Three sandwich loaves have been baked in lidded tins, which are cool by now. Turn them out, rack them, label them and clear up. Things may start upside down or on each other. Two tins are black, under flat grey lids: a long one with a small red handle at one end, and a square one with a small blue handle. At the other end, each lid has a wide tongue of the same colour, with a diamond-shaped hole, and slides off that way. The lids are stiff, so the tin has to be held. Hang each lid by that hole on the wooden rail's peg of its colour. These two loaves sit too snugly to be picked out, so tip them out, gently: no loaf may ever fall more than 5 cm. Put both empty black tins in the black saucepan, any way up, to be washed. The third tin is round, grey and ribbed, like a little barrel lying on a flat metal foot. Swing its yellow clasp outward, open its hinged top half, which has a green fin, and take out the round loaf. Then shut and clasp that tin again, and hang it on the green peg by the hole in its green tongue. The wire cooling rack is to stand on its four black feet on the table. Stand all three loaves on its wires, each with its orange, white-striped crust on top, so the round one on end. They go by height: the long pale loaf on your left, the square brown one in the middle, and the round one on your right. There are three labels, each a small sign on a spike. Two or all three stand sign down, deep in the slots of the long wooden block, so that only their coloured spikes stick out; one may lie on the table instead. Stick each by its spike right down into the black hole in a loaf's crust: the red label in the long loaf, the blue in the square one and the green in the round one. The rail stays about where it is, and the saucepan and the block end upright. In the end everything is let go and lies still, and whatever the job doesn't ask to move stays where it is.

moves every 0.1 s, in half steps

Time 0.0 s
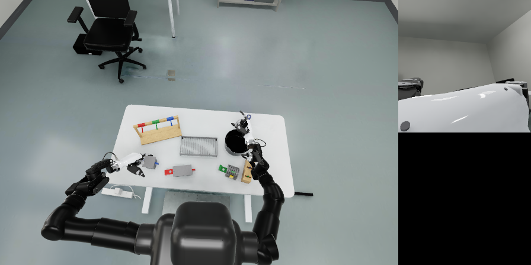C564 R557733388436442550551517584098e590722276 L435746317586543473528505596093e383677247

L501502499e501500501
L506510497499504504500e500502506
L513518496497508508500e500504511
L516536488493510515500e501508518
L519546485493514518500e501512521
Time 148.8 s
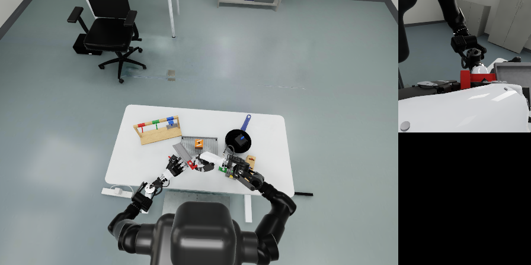C564 R498743315417524450446484583011e600724267 L478747334518422559565555553083e410747245

hold
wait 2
L501488507499496499500
L503476514497492497500
L505472514
L507476513
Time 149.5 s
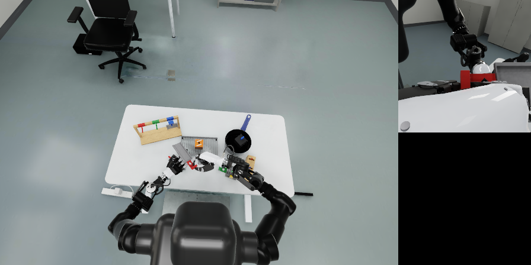C564 R497743315417524450446484583011e600724267 L479743336516422561563555554083e410747245

L505478514
L504480513
L501488507501500501460
L499496501501500501460
L499500501499500501460
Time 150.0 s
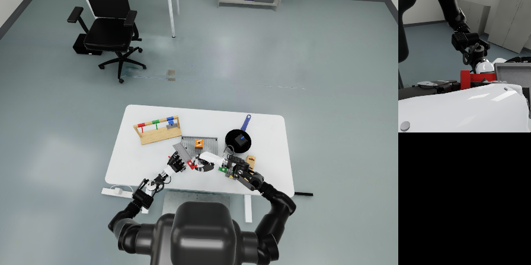C564 R497743315417524450446484583011e599724267 L479740338515422561564555554061e410746246

L500500500499500501460
L499500499500500500460
L499500499500500500460
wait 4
R500500500500500500526
R500500500500500500526
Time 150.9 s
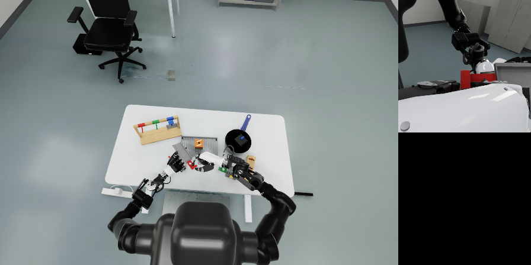C564 R497743315417524450446484583019e599724267 L479740338516422561563555554061e410746246

R501500501500500500515
R500500500500500500505
hold
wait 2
R514496509
R525494515
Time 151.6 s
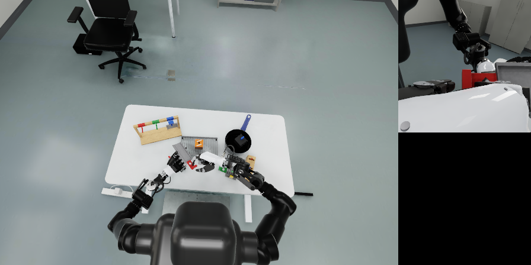C564 R499743316417524450446484582026e600723267 L479740338516422561563555554061e409746246

R528492520
R517494512
R513494510
R514494509
R515494513
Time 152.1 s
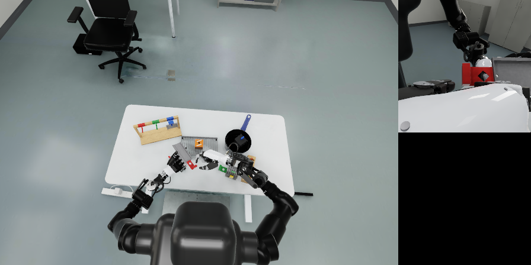C564 R503742318417524450446484583026e601722267 L479740338516422561563555554061e409746246

R514494512
R514494509
R514494509
R511496509
R506496506
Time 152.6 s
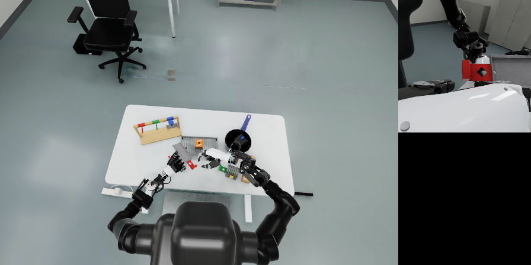C564 R505741320417524450446484583026e603721266 L479740338516422561563555554061e409746246

R503498503
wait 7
R521512510494506500500e506504489
R579544530480520497500e520514466
R648584541465536495500e535520438
R689608532456544495500e540518423
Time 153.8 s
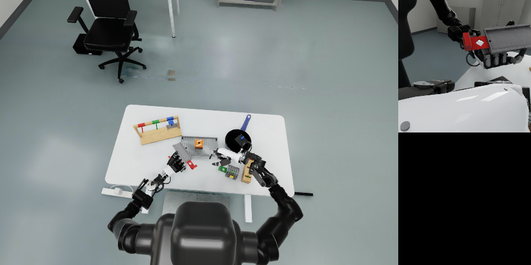C564 R521749326411519458457496590027e606723260 L479740338516422561563555554061e409746246

R682602508458540493500e535510427
R626568493470528495500e524504450
R554530493487512498500e510500476
R511508497
R499502499
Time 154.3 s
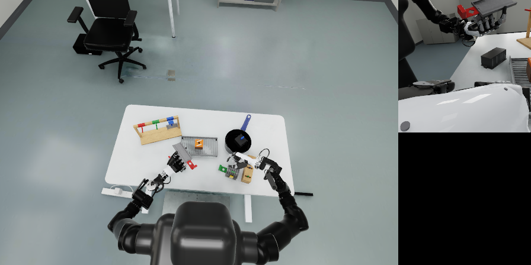C564 R547763326405514474476516596027e611724250 L479740338516422561563555554061e409746246

hold
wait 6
L497500503e500500500
L490504513496496499490e500500500
L475510526489492494490e499500501
L463514536483488491490e499498501
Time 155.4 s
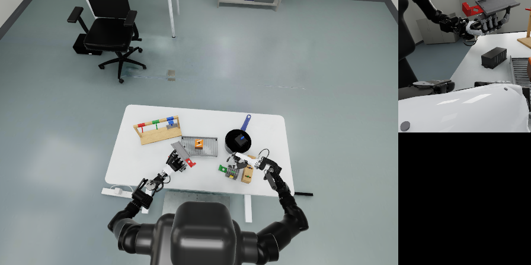C564 R547763326405514473476516596027e611724250 L476741342511426566563556553061e409746247

L452520543480486488490e497498503
L441526548476482487490e497498503
L432532554473480484490e497498503
L425536552469480480490e499498504
L420542552467480477490e496496504
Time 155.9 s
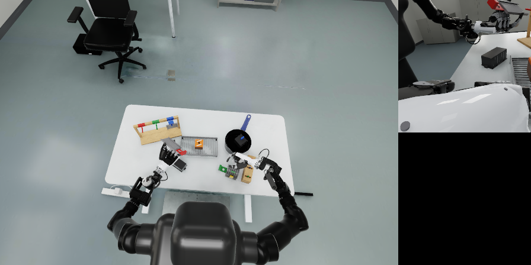C564 R547763326405514473476516596027e611724250 L461748354490442581563559550061e409746247

L420546546467480474490e496496504
L419550542465480472490e497496506
L419552537465480470490e497496506
L422552531467482465490e497496506
L427552525467482463490e497496506
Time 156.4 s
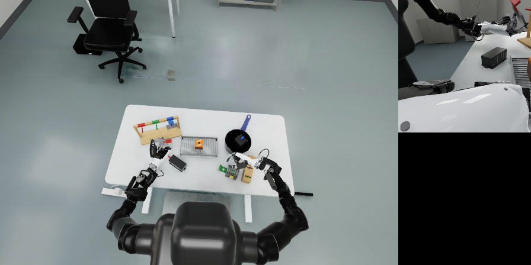C564 R547763326405514473476516596027e611724250 L438763365460482590573553543061e408745248

L433548520468484461490e496496507
L439544514473486460490e496496507
L446538510475486460490e497496506
L455532508478488460490e497496506
L462526506482490459490e497496506
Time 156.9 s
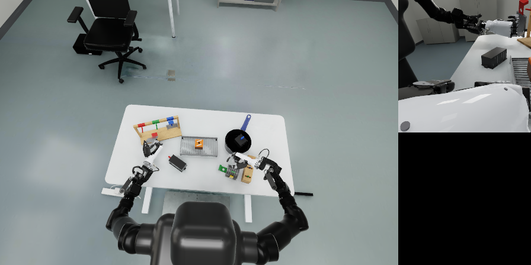C564 R547763326405514473476516596027e611724250 L425773368451521584585532542061e407744250

L469520505484492460490e497496506
L474514505487492463490e497496506
L476508504491492467490e499496504
L479504504494494470490e497498503
L483502502495496474490e497498503
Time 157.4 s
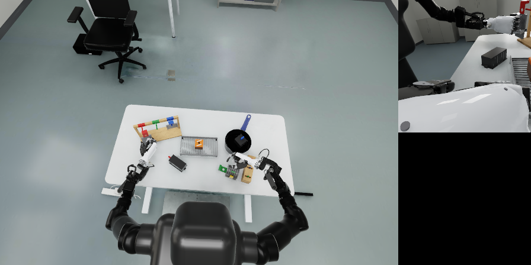C564 R547763326405514473476516596027e611724250 L419776368457545578589508545061e406743251

L487498504496496479490e497498503
L489496503499496484490e499498501
L493498501500498492490e499500501
L494500500e500500500
L496500501
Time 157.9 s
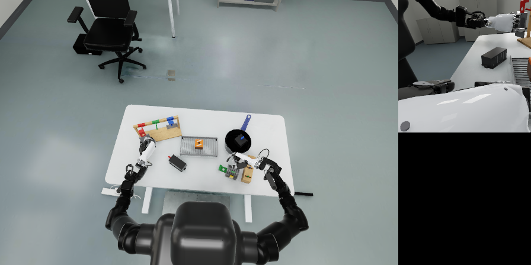C564 R547763326405514473476516596027e611724250 L418776369460550577589500546061e406743251

L496500501
hold
hold
L497500508
L494500517
L497502520503500500490
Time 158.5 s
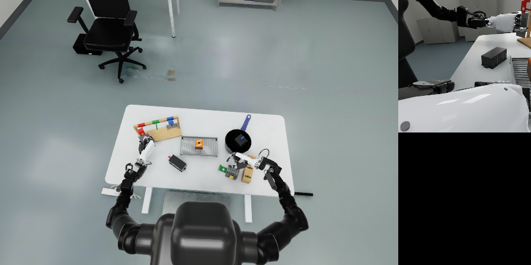C564 R547763326405514473476516596027e611724250 L417776371460549577589500546061e407743253

L498502518
L500502511
L500502511
L500506511
L500504511
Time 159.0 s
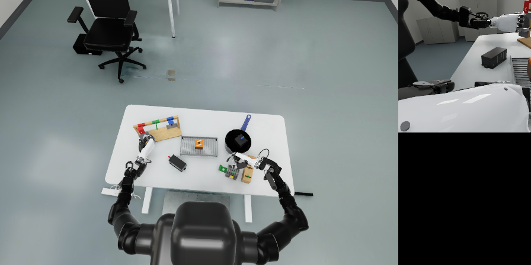C564 R547763326405514473476516596027e611724250 L416777374460549577589500546061e408742257

L500502511
L500502511
L498502510
L500504508
L501502507
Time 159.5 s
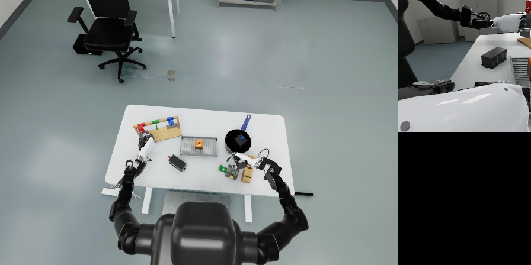C564 R547763326405514473476516596027e611724250 L415777376460549578589500546061e409742259

L501502507
L501502507
L500504508
L500502508
L500502508
